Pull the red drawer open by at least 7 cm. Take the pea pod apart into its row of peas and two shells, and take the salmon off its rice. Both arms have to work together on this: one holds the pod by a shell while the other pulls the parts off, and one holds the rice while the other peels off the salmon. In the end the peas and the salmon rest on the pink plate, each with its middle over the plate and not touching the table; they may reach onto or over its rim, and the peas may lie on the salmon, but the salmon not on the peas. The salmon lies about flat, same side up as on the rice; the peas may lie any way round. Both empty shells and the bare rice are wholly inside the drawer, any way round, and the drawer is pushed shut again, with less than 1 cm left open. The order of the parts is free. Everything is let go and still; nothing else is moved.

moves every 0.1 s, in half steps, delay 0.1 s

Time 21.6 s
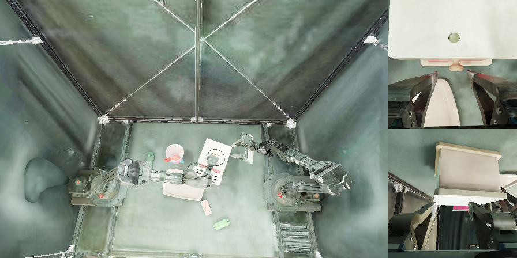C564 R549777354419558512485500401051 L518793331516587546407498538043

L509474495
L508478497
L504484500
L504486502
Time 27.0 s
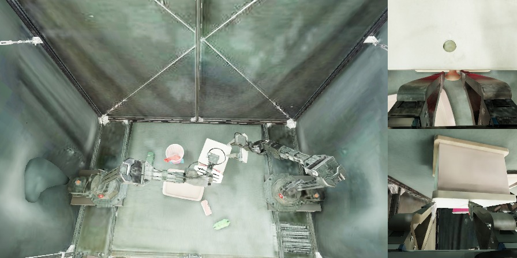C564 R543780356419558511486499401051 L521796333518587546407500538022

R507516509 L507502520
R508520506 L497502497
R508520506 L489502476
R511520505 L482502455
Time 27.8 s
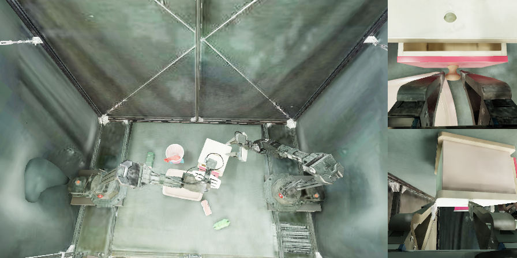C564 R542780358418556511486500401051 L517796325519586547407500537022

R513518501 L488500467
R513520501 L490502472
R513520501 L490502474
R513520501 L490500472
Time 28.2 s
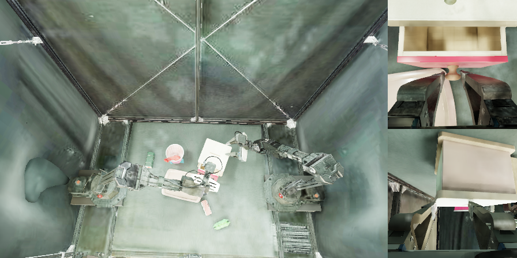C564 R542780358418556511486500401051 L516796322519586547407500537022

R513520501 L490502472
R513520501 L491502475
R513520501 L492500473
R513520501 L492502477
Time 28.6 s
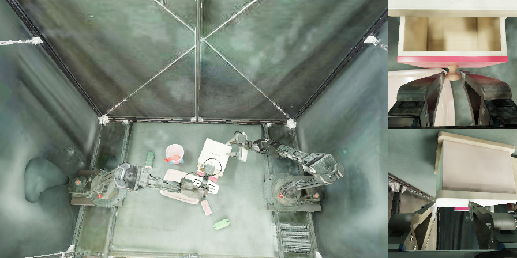C564 R542780358418556511486500401051 L515796320519586547407500537022

R513520501 L495500481
R513520501 L496502483
R513520501 L497502486
R513518499 L497502486
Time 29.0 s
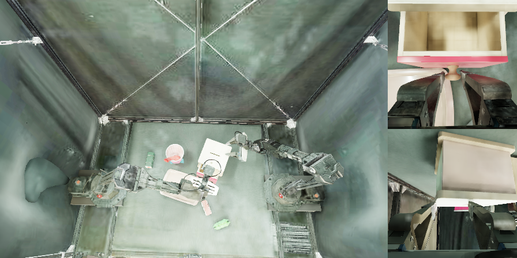C564 R542780358418556511486500401051 L514796318519586547407500537022

R513520501 L497502486
R513520501 L498502488
R513520501 L499502491
R513520501 L499502493
R513520501 L500502496
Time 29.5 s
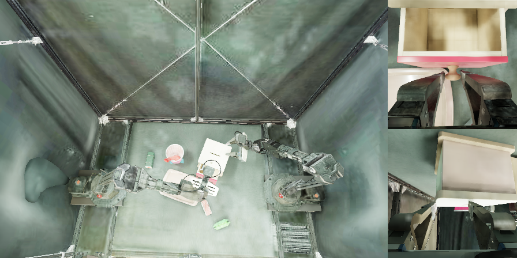C564 R542780358418556511486500401051 L514796318518587546407500537022

R513520501 L500500496
R513518501
R513520501
R513518501
R513520501
R513520501 L498500495
R513520501 L498500490
R513520501 L494500484
R513518501 L493500482
R513520501 L496502485
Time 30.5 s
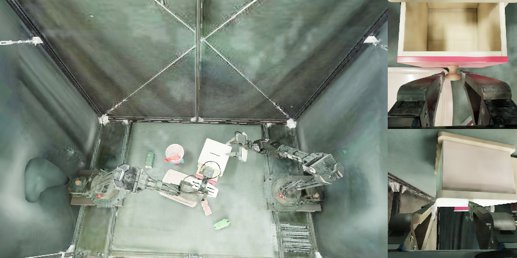C564 R542780358418556511486500401051 L513796315518587546407500537022

R513520501 L497502492
R517512501 L500502496500500500520
R522506499 L499502497500500500520
R535490500 L502500501503500499514
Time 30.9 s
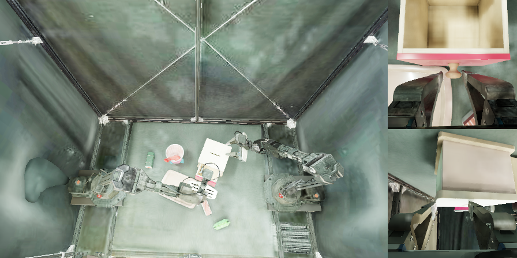C564 R543780358418556511486500401051 L512797313518587545407499538039

R543474497 L504496511
R535476495 L504494515
R521486496 L500484504
R515496496 L498474495
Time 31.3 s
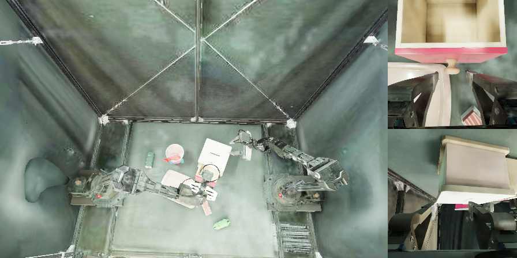C564 R547776358419558511486500401051 L512796313518587546407499538041

R512498497 L497466492
R510500498 L501462487
R510502498 L504460485
R507502499 L506464485
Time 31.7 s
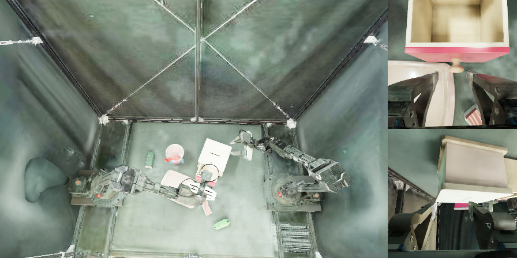C564 R548775357419558511487501401051 L510794312516587547407497536041

R509502499 L508462486
R509504499 L508462486
R507502499 L508462486
R503502497 L508466486
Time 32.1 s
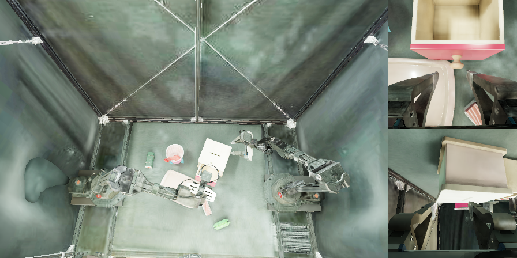C564 R549775357419558511486500401051 L510791311516587547407497536041

L509472489
L512474492
L511478496
L509478493
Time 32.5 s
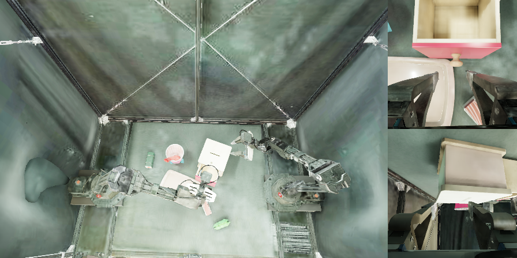C564 R549775357419558511486500401051 L510790310516587547407498536041

L511480496
L511478496
L506484496
L504488495
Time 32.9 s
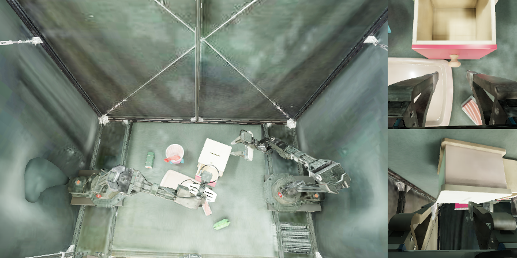C564 R549775357419558512486500401051 L511788310518587547407499537041

L503494497
hold
hold
hold
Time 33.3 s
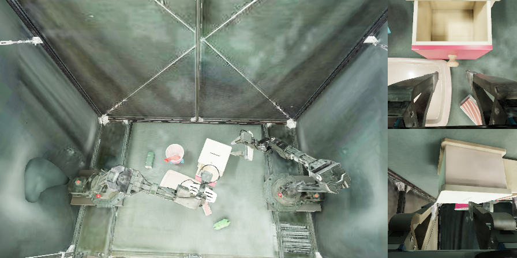C564 R549775357419558511486499401051 L511788309518587546407500537043

L502500490497506501510
L507498479497510501510
L514496458497520501506
L520496439496528500500
L523496425494534499500
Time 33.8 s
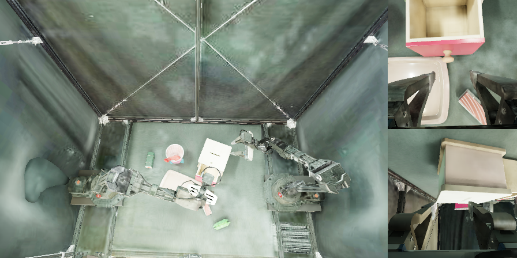C564 R549775357419558511486499401051 L513786302524588542413500549050

L524498419494536499500
L517500444496524500500
L517508446497524501500
L522516440497530501500
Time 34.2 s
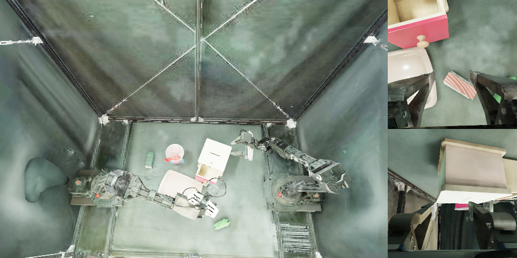C564 R549775357419558511486499401051 L516784292531588536422502563050

L516522452498522504500
L516530444500524504500
L518540438499530506500
L515536450500524504500
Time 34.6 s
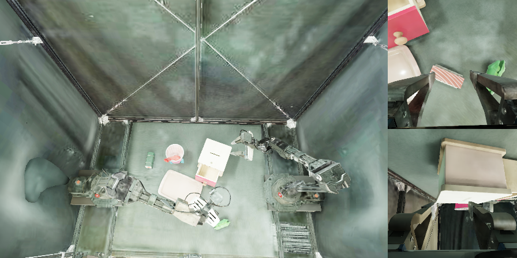C564 R549775357419558511486499401051 L520786282535589529434501575050

L514542447500524504500
L517546446500526504500
L518546449500524504500
L513540454500520504500
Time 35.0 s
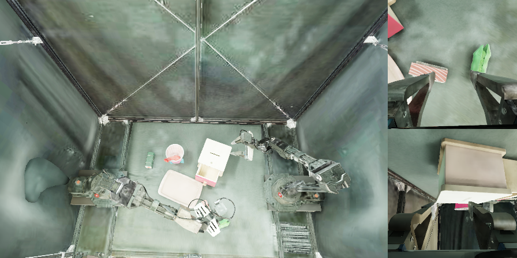C564 R549775357419558511486499401051 L523791271538589523448500585050

L510538461498518504500
L509534469499514502500
L508530475499512502500
L508528477501510503500
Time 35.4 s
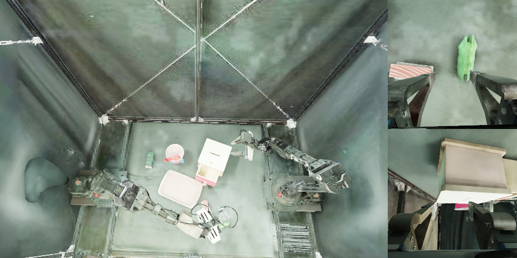C564 R549775357419558511485499401051 L525794267540590520455500589050

L504524485501506503500
L502522486499506502500
L502522486499506502500
L503524484499506502500
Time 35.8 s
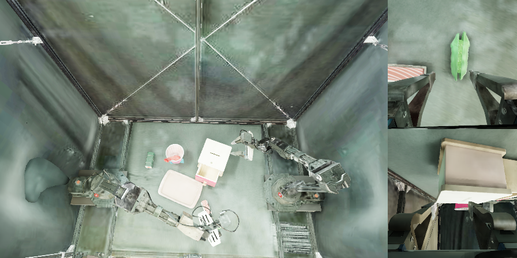C564 R549775357419558512485499401051 L526795264540590518459500591050

L503526484501506503500
L502522490
L501518494
L499516497
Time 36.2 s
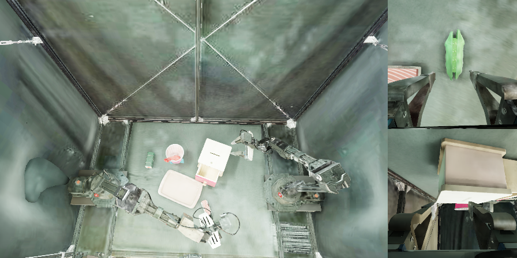C564 R549775357419558512485499401051 L526796262541590517461500592050

L500516500
L500516500
L498518499
L500514500
L500506500
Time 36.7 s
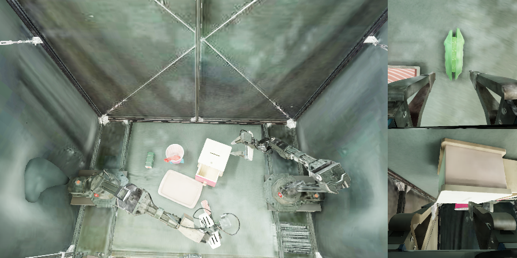C564 R549775357419558512485499401051 L526798262540590517462499592050

hold
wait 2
L501508503
L503512503
L505516504
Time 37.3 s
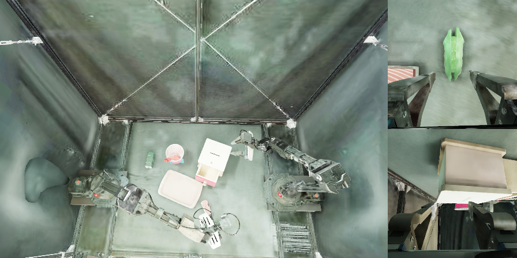C564 R549775357419558512485499401051 L526799262540590517462499592050

L507514505
L507510505
L510510507
L510512507
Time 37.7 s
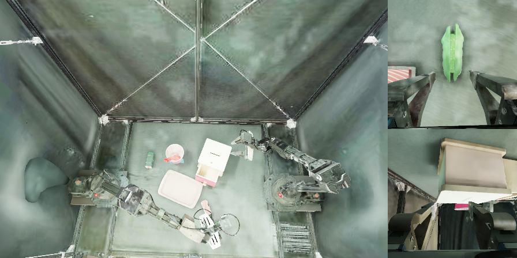C564 R549775357419558512485499401051 L527802261540590517462499593050

L509512508
L511512511
L512512514
L512512512
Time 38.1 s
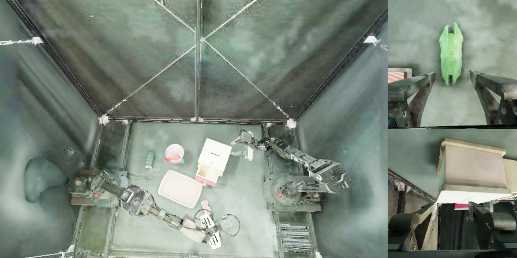C564 R549775357419558512485499401051 L528804261540590517463499593050

L512512514
L510512513
L511504511
L509500510
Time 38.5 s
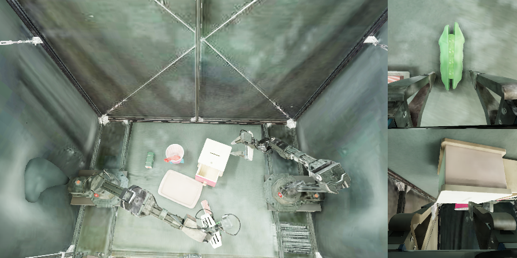C564 R549775357419558512485499401051 L529807262540590517462499593050

L507498509
L504498511
L505498509
L504498506
L502500505
